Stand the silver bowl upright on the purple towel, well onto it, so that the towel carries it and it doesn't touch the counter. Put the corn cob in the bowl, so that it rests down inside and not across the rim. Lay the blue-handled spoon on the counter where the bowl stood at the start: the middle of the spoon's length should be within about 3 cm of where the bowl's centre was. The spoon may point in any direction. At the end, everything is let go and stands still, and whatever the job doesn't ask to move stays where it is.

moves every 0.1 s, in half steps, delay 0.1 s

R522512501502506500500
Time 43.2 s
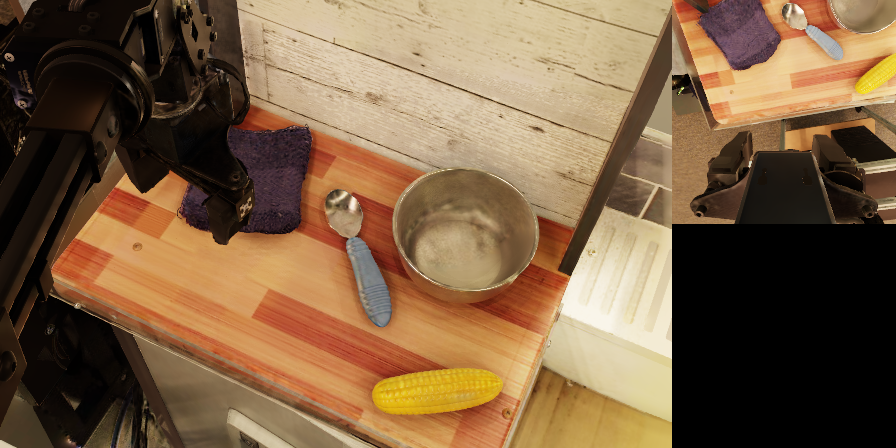C557 R474610326499600500420499559056

R546526501502514502500
R564530500500520504492
R572534496498524506492
R570534496498524506495
R570534498500522506494
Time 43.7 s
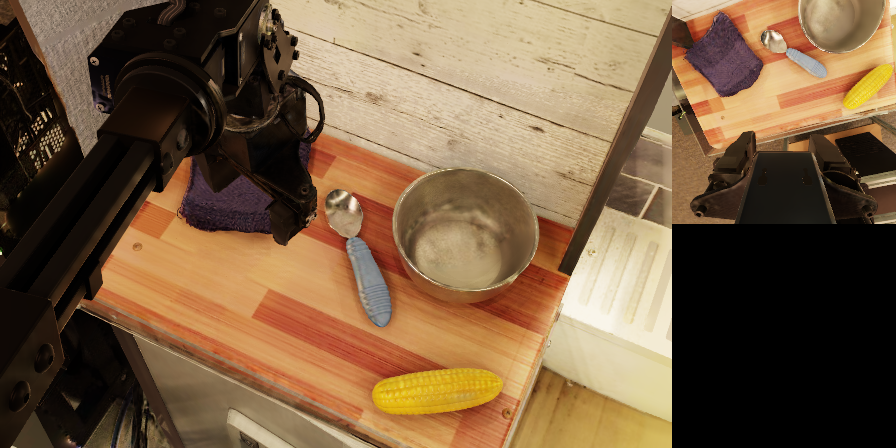C557 R486614328500600506427496569049

R572534500500524506495
R572532500500524506500
R570534500502524506494
R572534500502524506494
R570536498500522506500
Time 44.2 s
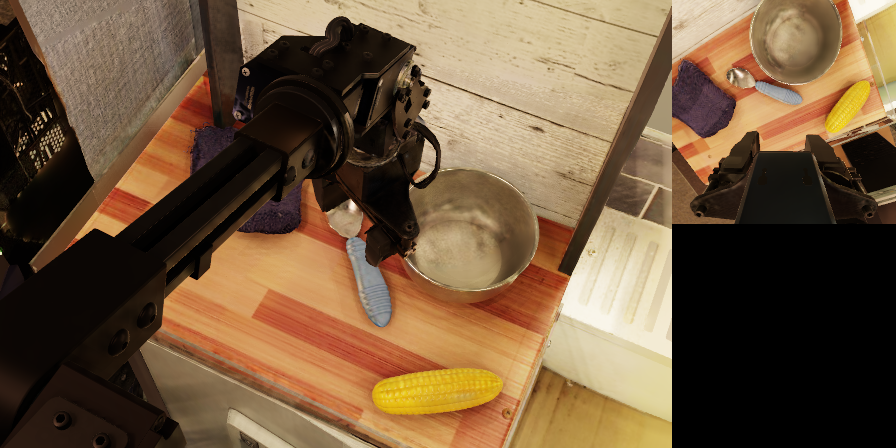C557 R504622329498600508442493581040

R572540498502522506500
R570540500504522508500
R562536498502522506500
R542528494500516504500
R532528496500512506500
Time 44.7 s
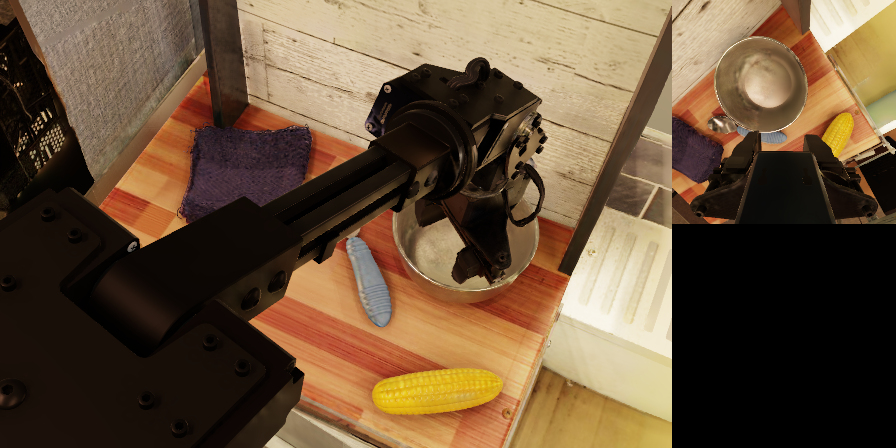C557 R519629330498599511456489589040

R530528500502512506500
R528526498502512504500
R522524495500510504500
R518520497500508504500
R516518497500506504500
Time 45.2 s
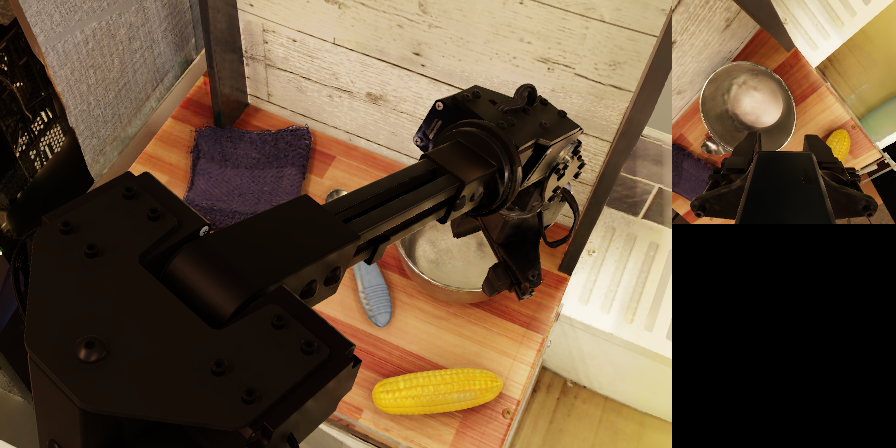C557 R524633330498599513462487592040

R516516497500506504500
R514516497500508504500
R514516497502508504500
R512514497502506504500
R508510496
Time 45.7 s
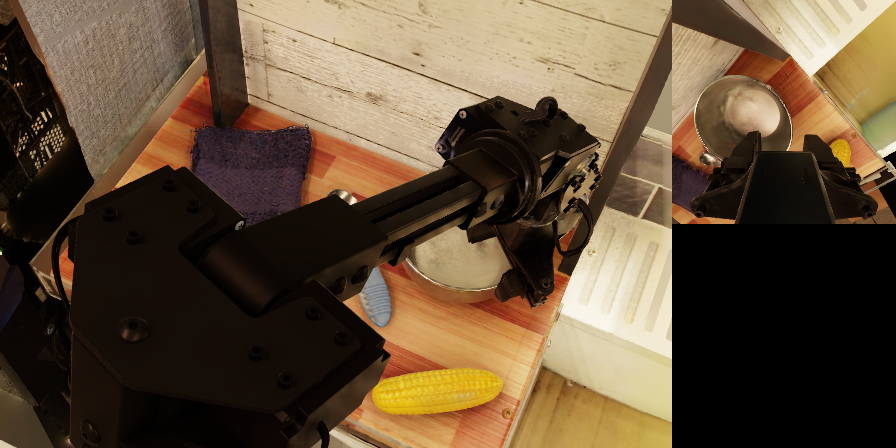C557 R527635330497599514466486593040

R504508496
R504508496
R502506498
R502506498
R502506496
R502504496
hold
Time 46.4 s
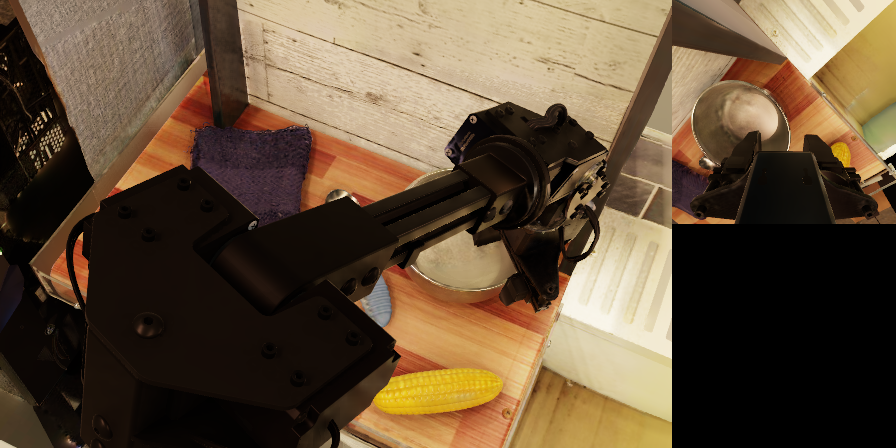C557 R528636330497599514467486593040

hold
hold
hold
R494518502
R490530503
R488536501
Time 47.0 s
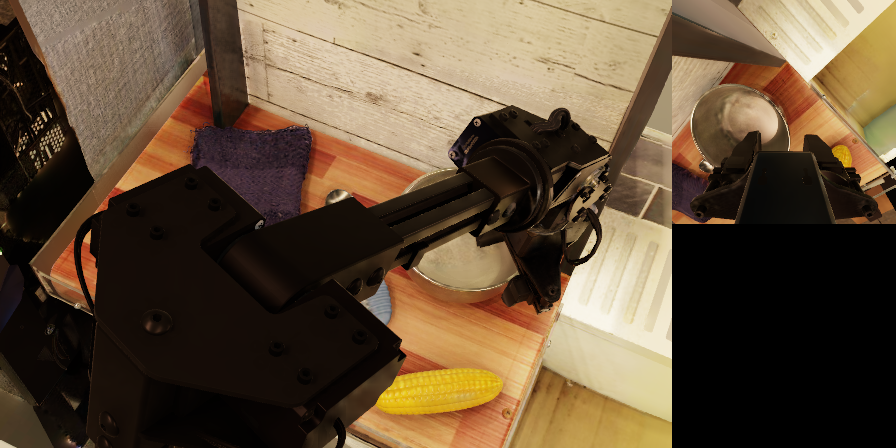C557 R529638331498599516468485594040

R488526499
R490522499
R494520502
R492520502
R492520502
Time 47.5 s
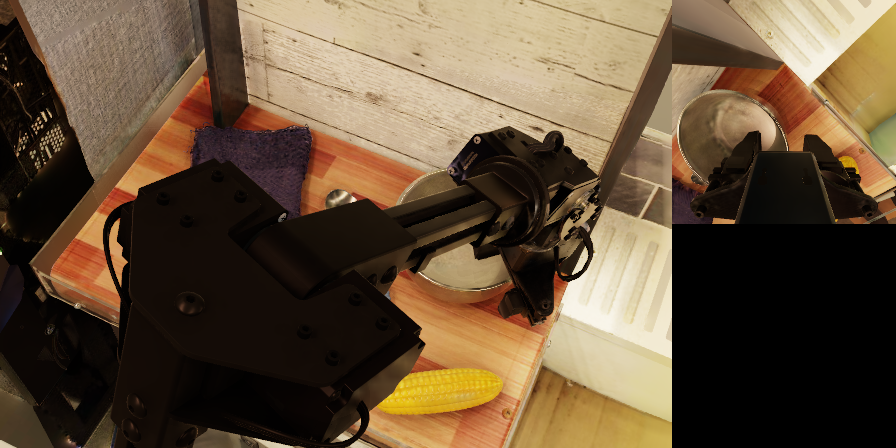C557 R528643331498599515469485594040

R492520504
R490520503
R490516501
R492508502
R494506502
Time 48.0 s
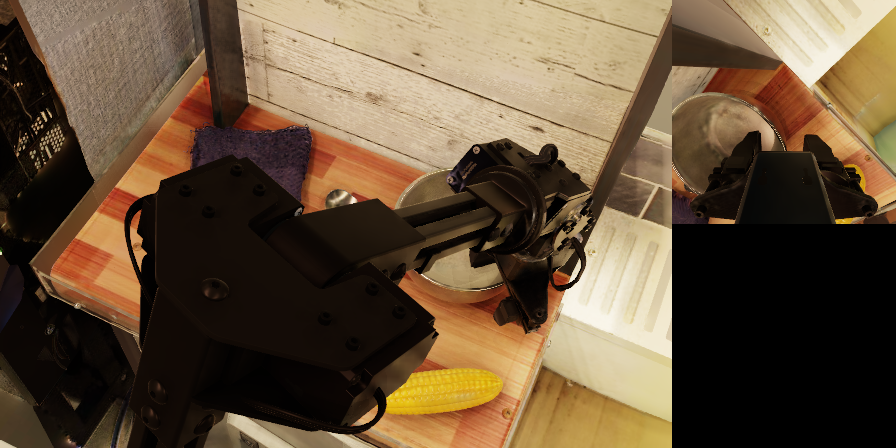C557 R528646331498599515469485594040

R492504502498496500461
R492504502498498502461
R492502502500498502475
R494500502500498500494
R496504500
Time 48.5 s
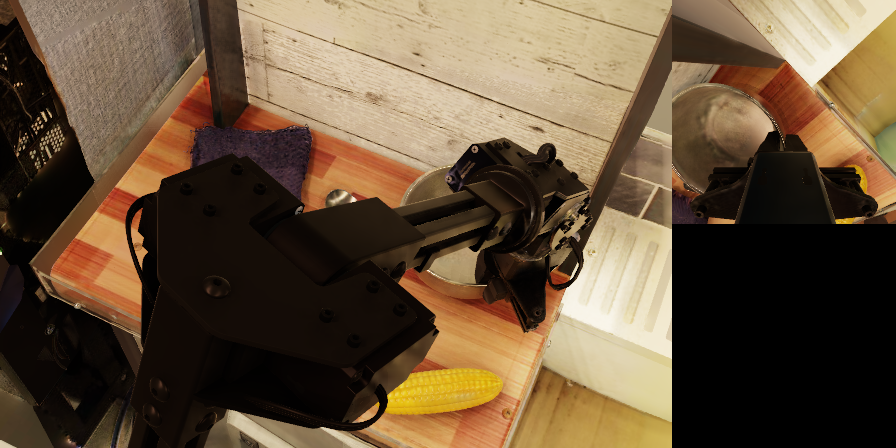C557 R528646332497599515468485594005

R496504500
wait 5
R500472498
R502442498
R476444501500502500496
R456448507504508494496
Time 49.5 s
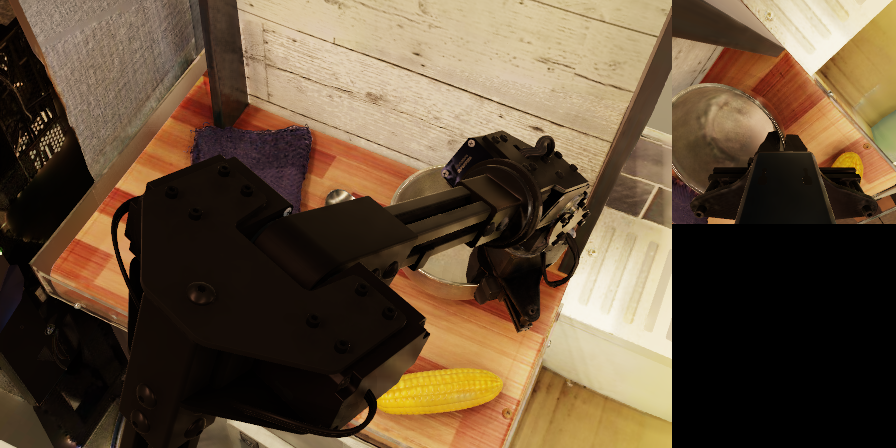C557 R525641331495599514470485594004

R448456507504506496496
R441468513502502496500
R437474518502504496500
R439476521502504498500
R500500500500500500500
